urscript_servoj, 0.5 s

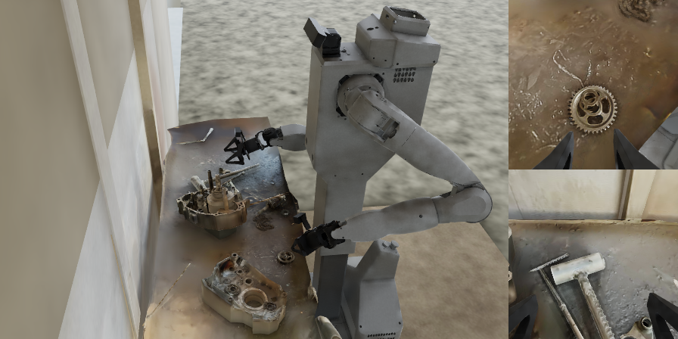R joints 31 -4 -2 126 -4 -27 0, 444 -243 147, 93 1 -38, 1 -100 1, 89. L joints -59 29 21 -130 -2 15 45, 229 297 89, 48 -51 -71, -78 -62 -8, 32. Camera 518 1582 1319, -9 -82 -56, -99 10 0
servoj([0.5423, -0.0699, -0.0396, 2.1958, -0.0703, -0.4684, 0.0050]) # right
rq_move(2) # right
servoj([-1.0220, 0.5022, 0.3602, -2.2663, -0.0400, 0.2607, 0.7862]) # left
rq_move(164) # left

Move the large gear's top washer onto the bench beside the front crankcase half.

rq_move(3) # right
servoj([-1.0056, 0.4511, 0.3588, -2.2690, -0.0645, 0.2697, 0.7829]) # left
